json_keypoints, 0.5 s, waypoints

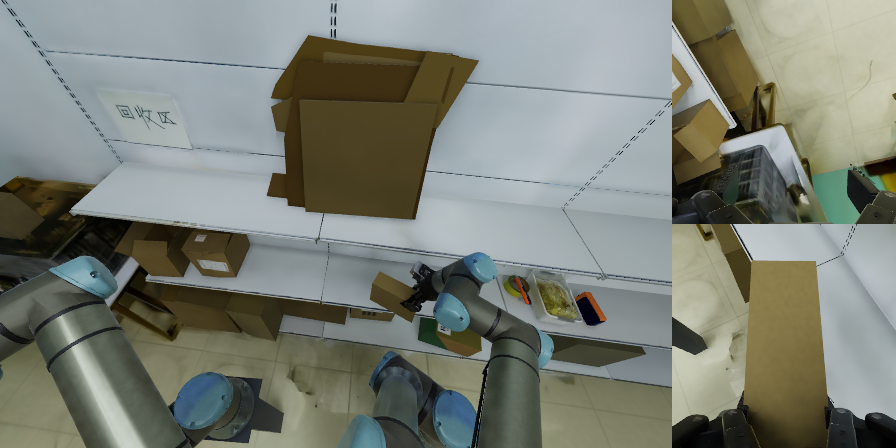R 326 -243 376, 15 32 -93, 87 -50 -3, 51. L 97 667 632, 20 43 -88, -92 40 -2, 87. Camera -56 1 1184, 65 2 -76, 7 -100 3
{"right": {"points": [308.4, -281.6, 488.2, 295.5, -224.9, 377.4, 357.3, -260.6, 374.9]}, "left": {"points": [72.3, 615.9, 737.4, 47.6, 688.4, 630.6, 146.0, 645.9, 632.7]}}

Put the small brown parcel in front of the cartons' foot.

{"right": {"points": [340.2, -217.4, 668.0, 328.6, -162.3, 560.8, 359.5, -169.0, 558.7]}, "left": {"points": [72.3, 616.0, 737.5, 47.5, 688.5, 630.6, 146.0, 645.9, 632.8]}}
